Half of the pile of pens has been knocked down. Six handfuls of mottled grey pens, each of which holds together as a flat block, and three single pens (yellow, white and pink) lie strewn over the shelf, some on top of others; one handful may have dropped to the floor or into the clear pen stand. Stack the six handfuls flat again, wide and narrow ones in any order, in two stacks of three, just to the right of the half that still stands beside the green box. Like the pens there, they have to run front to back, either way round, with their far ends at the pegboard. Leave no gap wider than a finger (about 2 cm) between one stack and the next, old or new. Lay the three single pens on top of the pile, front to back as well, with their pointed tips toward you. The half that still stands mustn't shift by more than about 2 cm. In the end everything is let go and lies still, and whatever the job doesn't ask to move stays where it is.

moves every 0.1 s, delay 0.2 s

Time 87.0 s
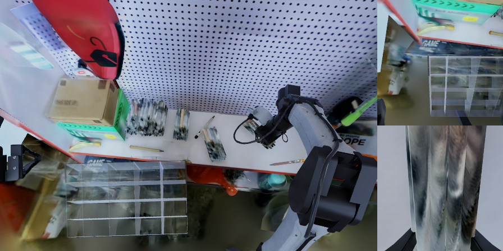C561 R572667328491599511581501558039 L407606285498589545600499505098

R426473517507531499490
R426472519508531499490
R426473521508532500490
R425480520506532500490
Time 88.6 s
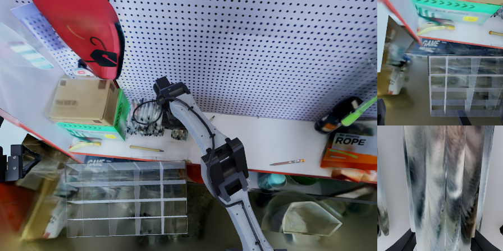C561 R495669340501599514600500493039 L407606285498589545600499505098

R502485509506503499490
R502487508505502499490
R501491505504502500490
R501493503
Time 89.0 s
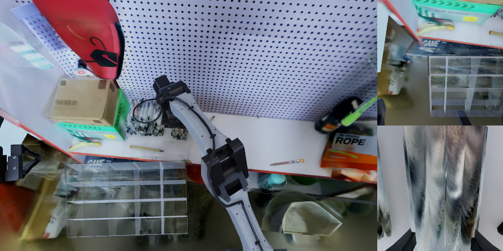C561 R496668341502599516600499491039 L407606285498589545600499505098

R500496501
R500497500
R500497499
R500497500
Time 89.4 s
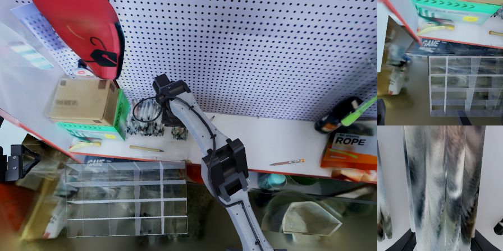C561 R496667342503598518599499489039 L407606285498589545600499505098

R499495500
R498491502
R498491502
R499492501
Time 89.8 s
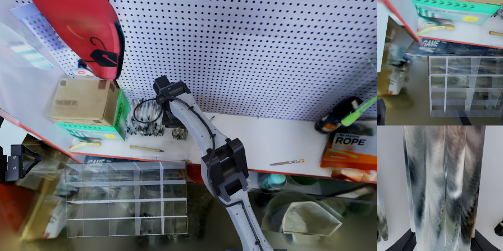C561 R496668341504599517599498489039 L407606285498589545600499505098

R499494501
R499497500
hold
R500503499
